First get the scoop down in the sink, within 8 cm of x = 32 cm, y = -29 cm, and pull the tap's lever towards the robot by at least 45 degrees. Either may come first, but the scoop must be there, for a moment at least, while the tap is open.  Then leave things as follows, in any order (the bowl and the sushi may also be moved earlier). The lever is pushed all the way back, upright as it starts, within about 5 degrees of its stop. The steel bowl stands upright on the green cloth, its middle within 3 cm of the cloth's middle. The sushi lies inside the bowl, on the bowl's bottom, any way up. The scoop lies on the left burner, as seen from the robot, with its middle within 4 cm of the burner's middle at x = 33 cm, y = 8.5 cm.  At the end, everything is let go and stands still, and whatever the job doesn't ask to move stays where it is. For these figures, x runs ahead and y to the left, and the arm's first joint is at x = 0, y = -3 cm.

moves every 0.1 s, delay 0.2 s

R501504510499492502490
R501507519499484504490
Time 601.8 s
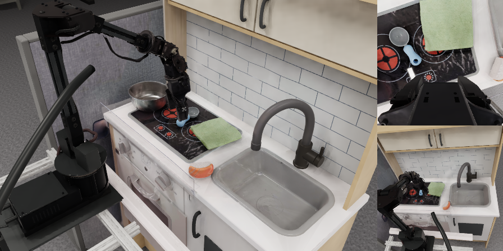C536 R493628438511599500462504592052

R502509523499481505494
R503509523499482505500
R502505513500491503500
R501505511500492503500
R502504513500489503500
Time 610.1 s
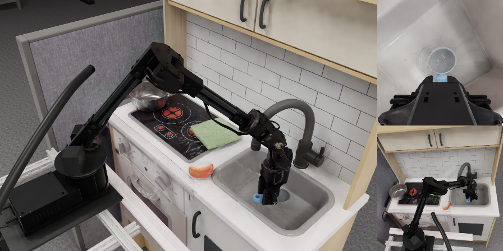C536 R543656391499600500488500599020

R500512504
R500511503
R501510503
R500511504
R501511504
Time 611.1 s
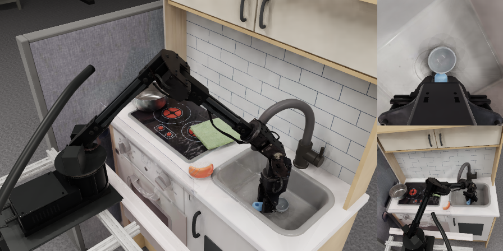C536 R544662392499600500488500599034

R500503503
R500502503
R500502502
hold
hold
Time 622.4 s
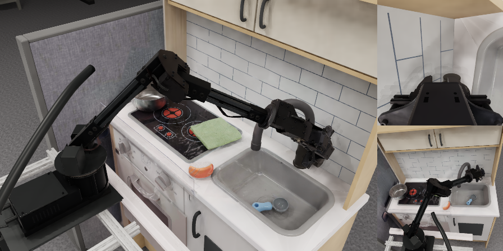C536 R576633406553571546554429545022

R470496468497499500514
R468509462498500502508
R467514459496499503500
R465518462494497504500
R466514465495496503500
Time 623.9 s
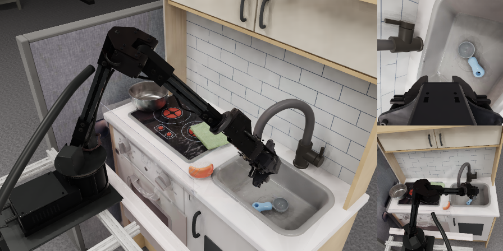C536 R541637397535578552533438571035

R496499493497495497500
R487506489
R493504485499502502500
R494504485499502502500
R494504485499503502500
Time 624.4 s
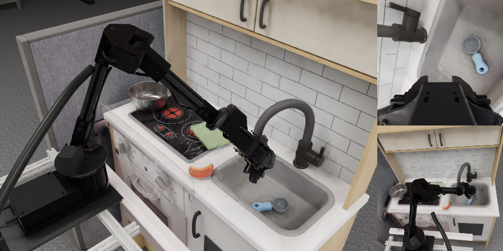C536 R541636400534578553529438573035

R487505480490502499500
R482505479483501496500
R478502485482500497500
R475501488482500499500
R473500497485499501500
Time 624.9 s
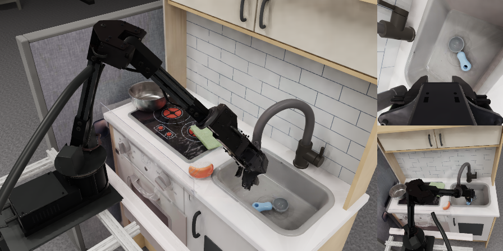C536 R535638393537585538527451583035

R471497505487497503500
R471495516492493504500
R473492523496492504500
R473492524497492504500
R483495514499495502500
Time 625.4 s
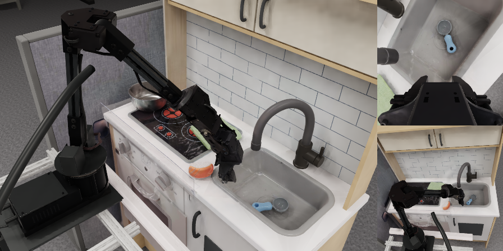C536 R523636396532592523523469592035

R484497515499495503500
R479497521497494504500
R475496528497492504500
R483497519498494502500
R484499517498495502500
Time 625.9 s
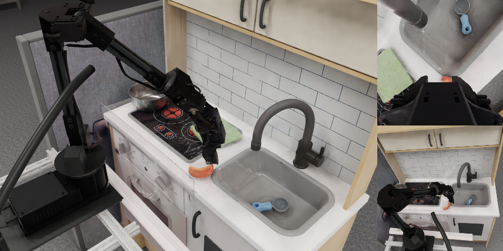C536 R513633407525594523514473595035

R480500523497494504500
R476499529497491504500
R484499518498494502500
R485498518498494502500
R483498523497494503500
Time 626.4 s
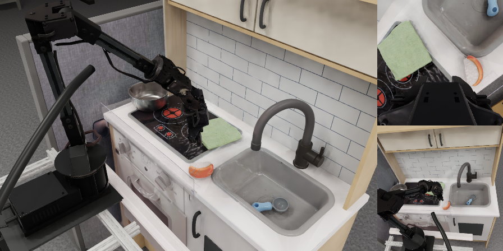C536 R504632419519596522503477597035

R480496531497491502500
R487497520498493501500
R487498519498494502500
R483500523497494504500
R479501530497491504500
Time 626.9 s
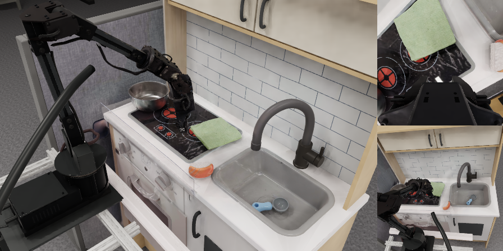C536 R496631430512597520494480598035

R487502519497494502500
R487503518497495503500
R484502524497494503500
R481502530496492503500
R487503519497494502500
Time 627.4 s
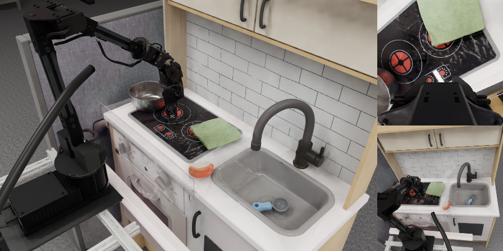C536 R486630444505598518483483597035

R489504519497494502500
R487504523497494503500
R486504526497493503500
R488504520497495503500
R494503511498498501500
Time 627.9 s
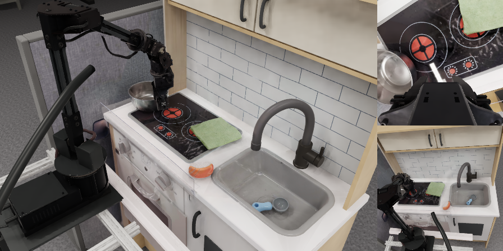C536 R479631456499599515471486595035

R496504508498499501500
R496503510499499502500
R496503509
R497502507499499501500
R497503506
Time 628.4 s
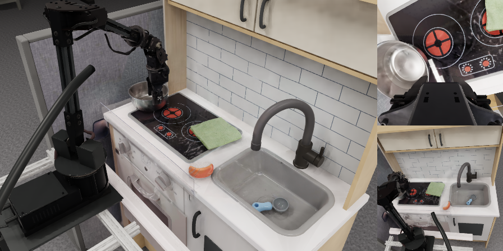C536 R475632462496599513467487593035

R497503506498500502500
R498503506498500502500
R498502506
R499503503499500501500
R500502501
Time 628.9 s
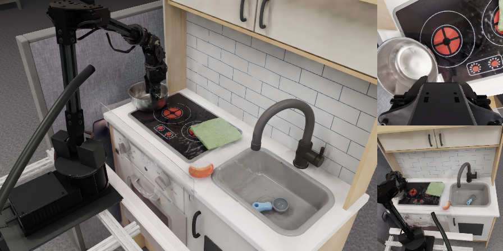C536 R474632465495599511465488593035

R501502500
R501502499
R501502499
R501502499
R501501499
hold
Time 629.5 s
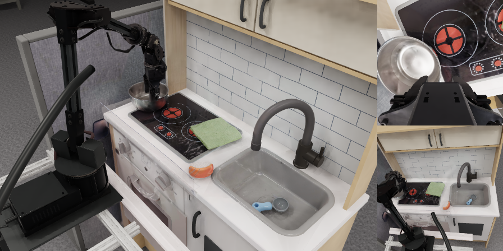C536 R473632466494599511464488593035

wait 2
R501503505501503498500
R502505510502507496500
R500514505501504498500
R497523500500499500500
R498526497
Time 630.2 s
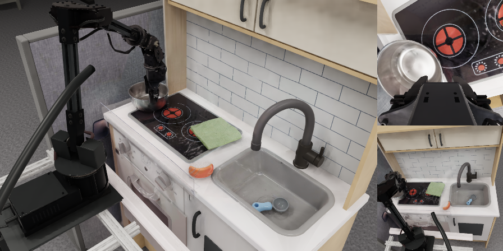C536 R473634467496599512471487595035

R498525495
R499514497499499500465
R499505498499499500465
R499501500500499500479
R499501499499499500495
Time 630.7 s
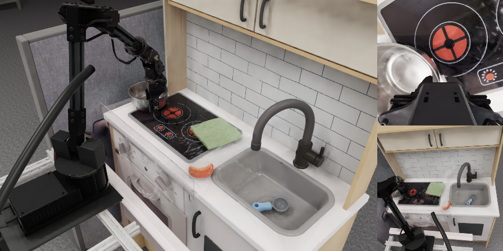C536 R473643467496599512471488595006

R499501499500499500495
R500501500500499500495
R501485501500499499495
R503470502501500498495
R504466502
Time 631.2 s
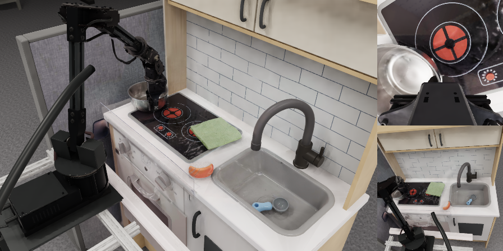C536 R473643467495599511471488595006

R506462504503502498495
R505476502503502498495
R504489502503501498495
R503496501
R504497501
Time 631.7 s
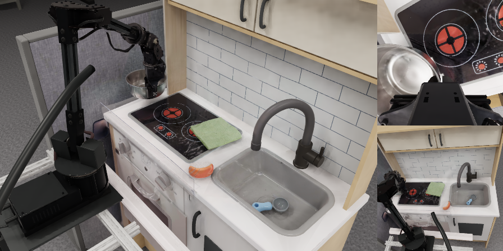C536 R473632467495599511470488595006

R503496500
R503496500
R503497501
R502498500
hold
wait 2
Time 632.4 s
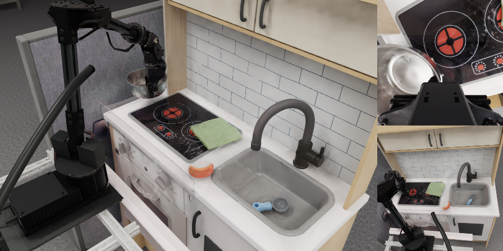C536 R473632467496599512470488595006

hold
R510502491
R520504482
R527504476499501501495
R529504474
R528504475
R527504475
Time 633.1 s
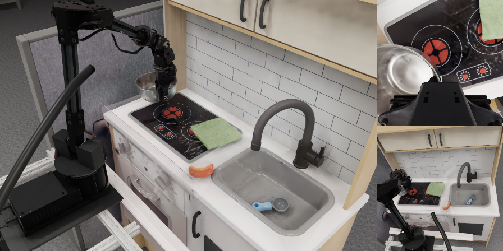C536 R484632459497599511470489595006

R528504476500501503495
R529505477
R517505485
R518504485
R522503482
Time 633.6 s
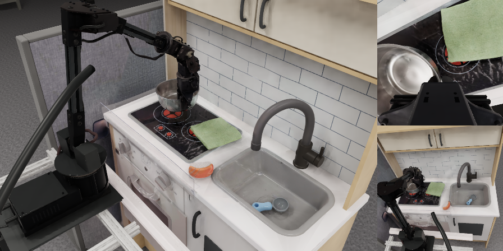C536 R497632449497599513471487595006

R528502477
R518503485
R517502486
R522502482
R527502478
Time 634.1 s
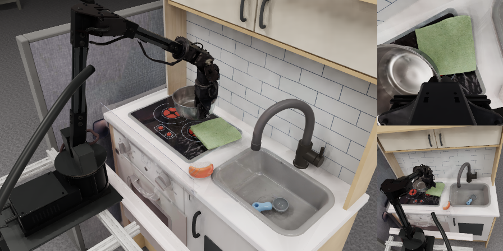C536 R507632441497599512471488595006

R517503485
R513507488
R514509489
R515509488
R510508490
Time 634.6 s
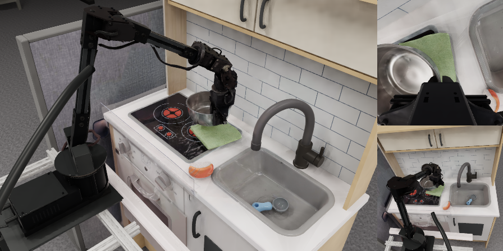C536 R518633433497599512470488595006

R504510495
R500512500
R499512500
R498512500
R498512500
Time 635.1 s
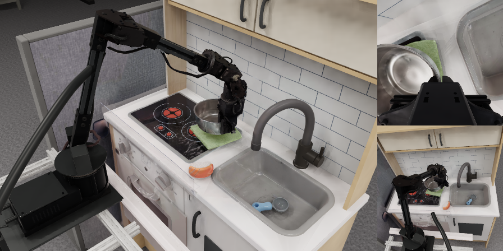C536 R521636430496599511471488595006

R498511499
R497513498
R497510499
R497507500500500502523
R497505500500500501523
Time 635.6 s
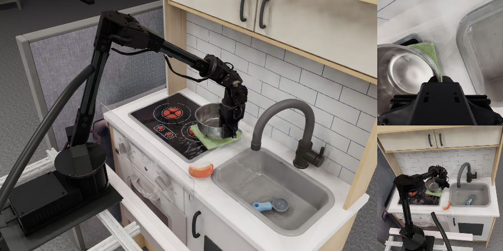C536 R522639430497599512471488595006

R497504500500500501517
R496505500
R496505500
R498503501
R499503500
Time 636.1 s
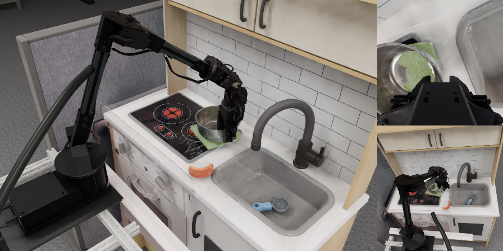C536 R522640430496599512471488595027

R499501500
hold
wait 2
R501485501
R503469500500500498500
R498466492499501498524
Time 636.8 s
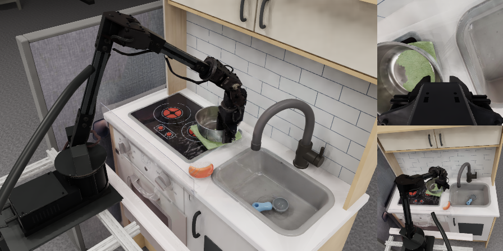C536 R521641429494599511471488595027

R493467486498503498524
R488483475496505498514
R484496467496507497500
R486501471496507498500
R488502473496506498500
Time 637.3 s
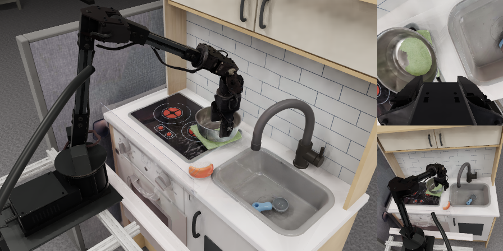C536 R516631422495600508475491596051

R488504476497504498500
R488505478497504499500
R492503482497503498500
R495501488
R496501490
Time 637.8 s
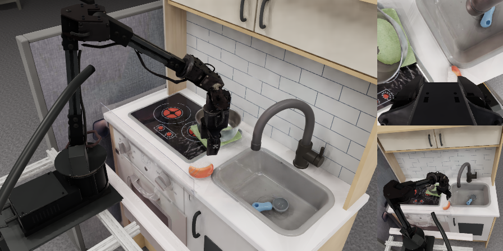C536 R510634411498600504482496598051

R496501490498501499500
R497501491
R498501492499502499500
R497501492
R497500491498501499500
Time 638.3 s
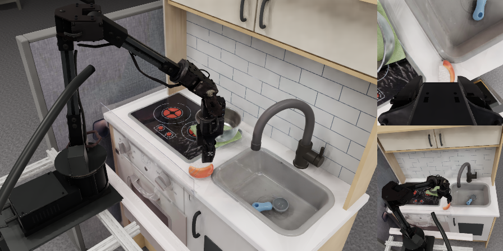C536 R508635407498600502484497599051

R497500492
R499500494499501498500
R500499496
R501498498
R501498498
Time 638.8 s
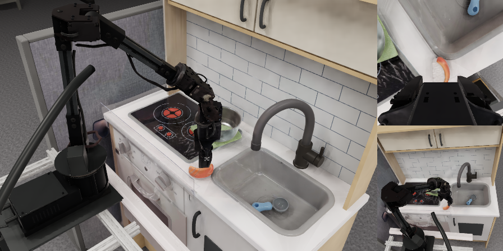C536 R507636405498600501486498599051

R501498498
R501498498
R501498499
hold
hold
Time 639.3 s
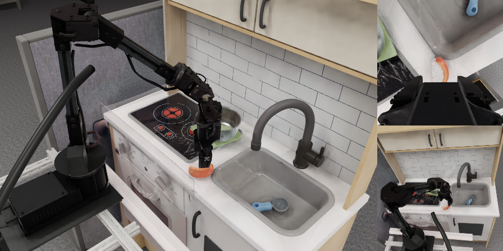C536 R507636405499600501486499599051

hold
R499514501500500501500
R498528502500500502500
R496532502500500503500
R495533503500500503500
R496520502500500502460
R496508502500499503460
